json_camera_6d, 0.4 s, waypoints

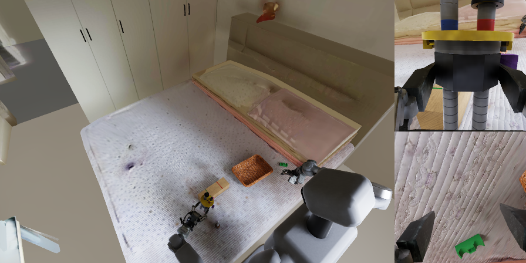R 696 355 1627, -15 37 92, -89 -46 4, 77. L 53 482 1374, 60 -60 53, 80 53 -30, 64. Camera 1495, 0 -69 -73
{"right": {"position": [0.696, 0.355, 1.627], "rotation": [-0.438, 0.809, -0.393, -0.887, -0.459, 0.043], "gripper": 0.077}, "left": {"position": [0.053, 0.482, 1.374], "rotation": [0.102, -0.604, -0.791, 0.797, 0.525, -0.299], "gripper": 0.064}}

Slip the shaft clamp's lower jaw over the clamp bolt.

{"right": {"position": [0.738, 0.276, 1.718], "rotation": [-0.149, 0.963, -0.223, -0.985, -0.126, 0.115], "gripper": 0.078}, "left": {"position": [0.053, 0.482, 1.374], "rotation": [0.102, -0.604, -0.790, 0.797, 0.525, -0.299], "gripper": 0.045}}
